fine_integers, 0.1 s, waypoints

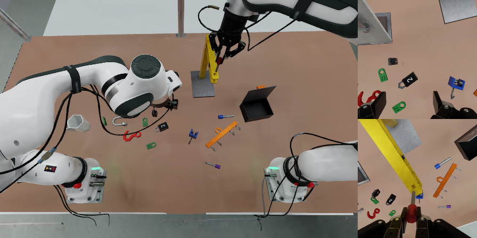R 392 -139 418, -24 12 -96, -46 -89 0, 18. L 260 96 265, 15 -2 -99, -18 -98 0, 75. Camera -53 19 935, 36 1 -93, -1 -100 -1
39171,-13912,41795,-29654,7146,4049,1842,25981,9579,26495,31087,-2874,2407,7498

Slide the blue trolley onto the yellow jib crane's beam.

39357,-13809,41830,-29744,7124,3877,43,24525,2875,21031,30887,-2786,2230,7560
